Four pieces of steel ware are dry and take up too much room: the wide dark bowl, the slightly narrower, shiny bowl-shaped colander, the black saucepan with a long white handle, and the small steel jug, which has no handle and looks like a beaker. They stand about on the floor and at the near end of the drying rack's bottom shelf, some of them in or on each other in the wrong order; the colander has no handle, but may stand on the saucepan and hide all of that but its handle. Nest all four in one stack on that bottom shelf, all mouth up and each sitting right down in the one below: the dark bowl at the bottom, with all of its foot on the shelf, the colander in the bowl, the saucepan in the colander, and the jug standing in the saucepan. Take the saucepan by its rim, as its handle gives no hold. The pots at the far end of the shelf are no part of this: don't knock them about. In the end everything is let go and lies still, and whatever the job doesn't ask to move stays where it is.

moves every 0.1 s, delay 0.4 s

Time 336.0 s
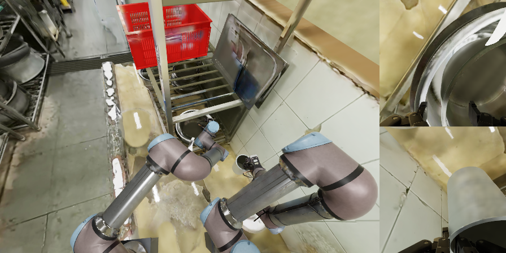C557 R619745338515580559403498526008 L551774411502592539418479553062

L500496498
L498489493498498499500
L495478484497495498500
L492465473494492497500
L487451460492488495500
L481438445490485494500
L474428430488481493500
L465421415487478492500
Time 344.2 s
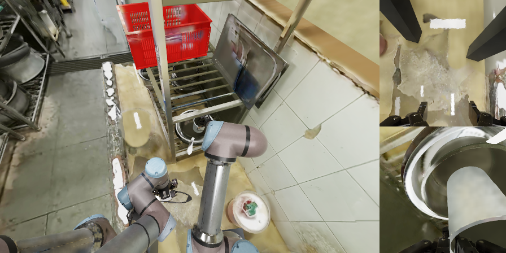C557 R547745422495570571400492501008 L484720285504599487408498462062

R492503519506499502492
R493508516503499501492
R495512512
R496517510499499499492
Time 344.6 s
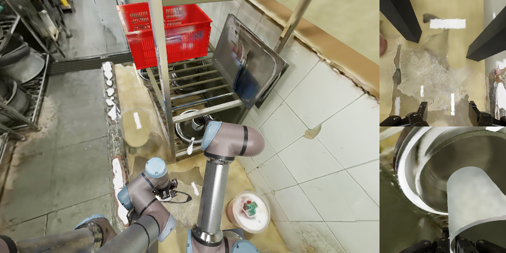C557 R545746427493566575401489500008 L484720285504599487408498462062

R497517507
R497519507496500498492
R498520506495500498492
R497522507494500498492
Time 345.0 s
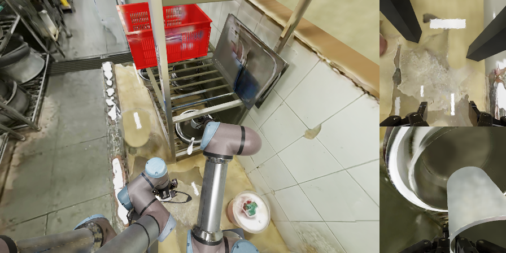C557 R544747430492564576401489499008 L484720285504599487408498462062

R498520506494500498492
R497521507493500497492
R497521507493500497492
R497522507493500497492
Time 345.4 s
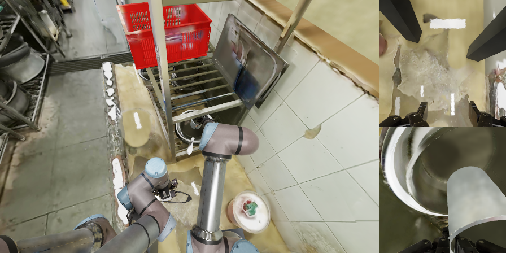C557 R543752432492566575401490499008 L484720285504599487408498462062

R498520506493500497492
R498520506493500497492
R498521506493500497492
R497522507493500497492
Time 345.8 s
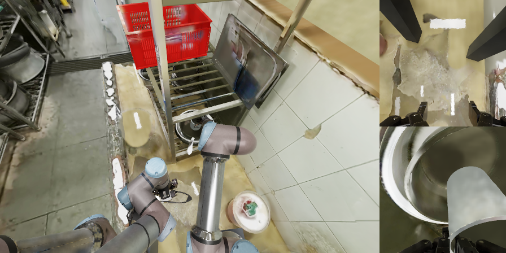C557 R542758434494571570400492500008 L484720285504599487408498462062

R497520506494500497492
R498520506495500498492
R498521505495500498492
R498522505496500498492
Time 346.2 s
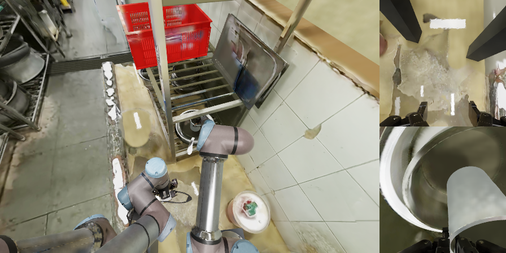C557 R542762435496574567400494500008 L484720285504599487408498462062

R498520504496499498492
R499521503497499499492
R499522502
R500523501
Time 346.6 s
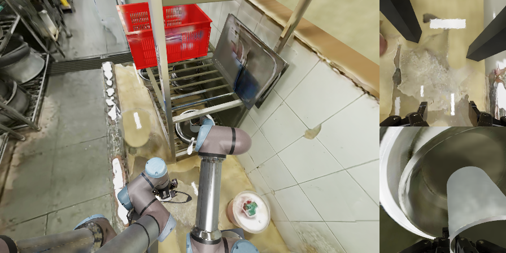C557 R541767437497578563400496501008 L484720285504599487408498462062

R500521501
R500517501
R500513501
R500510501
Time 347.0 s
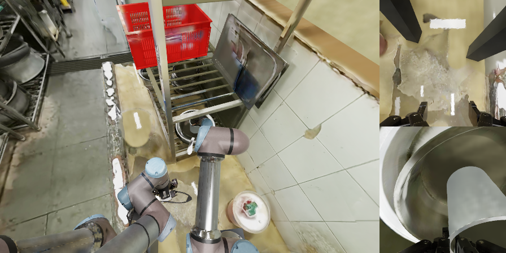C557 R541773437498579561400497500008 L484720285504599487408498462062

R500508500
R500506500
R500505500
R500504500500500499520
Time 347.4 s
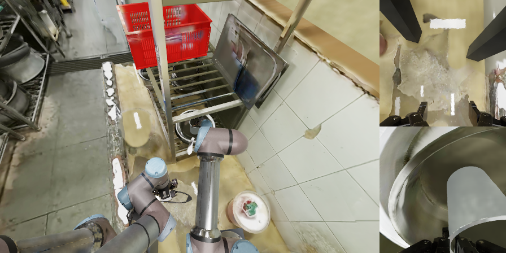C557 R541777438498580561400497500008 L484720285504599487408498462062

R500503501500500499520
R500501501500500499520
R500500501500500500520
R500495496500500500512
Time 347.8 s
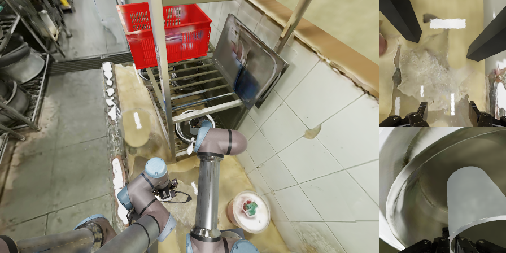C557 R541778437498580560400497500008 L484720285504599487408498462062

R500491492
R500486489
R500485492
R501483490
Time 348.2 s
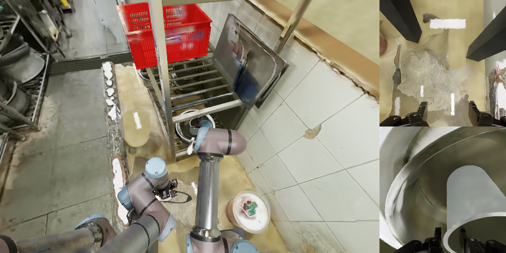C557 R541779438498580561400498500028 L484720285504599487408498462062

R501483489
R501481488
R501479487500500500534
R501478486500500500534
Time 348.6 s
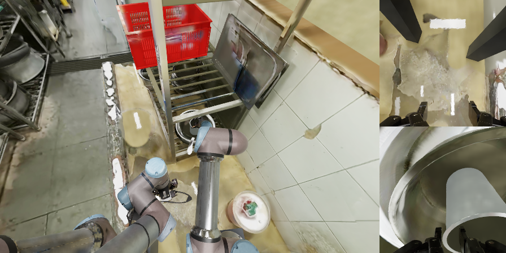C557 R541776435498580560400498500028 L484720285504599487408498462062

R501478486500500500534
R501483489500500500534
R501488493500500500522
R501492496500500500506
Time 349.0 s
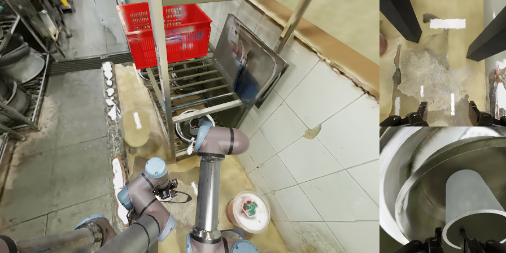C557 R541773433498580560400498500028 L484720285504599487408498462062

R501495498
R501496499
R501497500
R501497500
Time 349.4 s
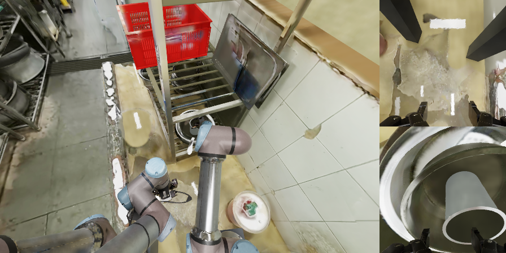C557 R541769430498580560400498500062 L484720285504599487408498462062

R501498501
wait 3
R509498494
R531495478
R559491453
R582485428
R592480409
R573483424
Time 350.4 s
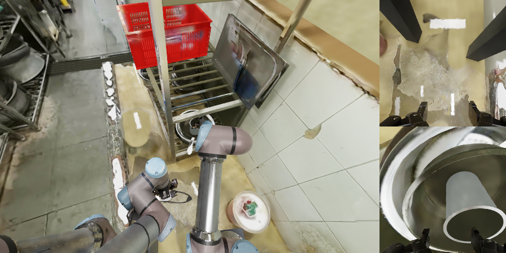C557 R542768429498580560400498500062 L484720285504599487408498462062

R563481424
R546484439
R531488456
R518492472
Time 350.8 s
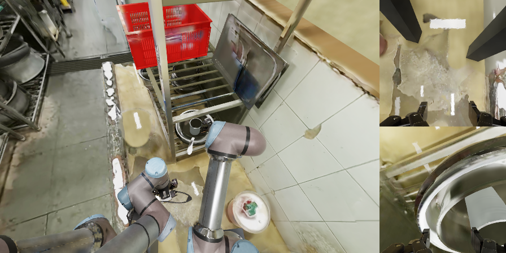C557 R562765412498580560400498500062 L484720285504599487408498462062

R509495484
R504498492
R502499496
hold
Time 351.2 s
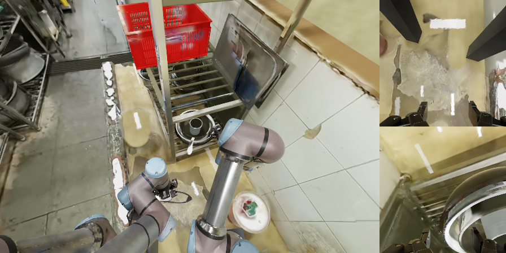C557 R572762400498580560400498500062 L484720285504599487408498462062

hold
hold
hold
hold
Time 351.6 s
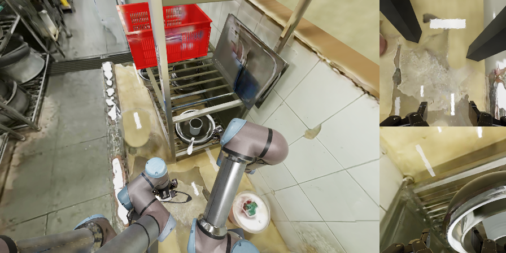C557 R574761397498580560400498500062 L484720285504599487408498462062

hold
hold
hold
hold
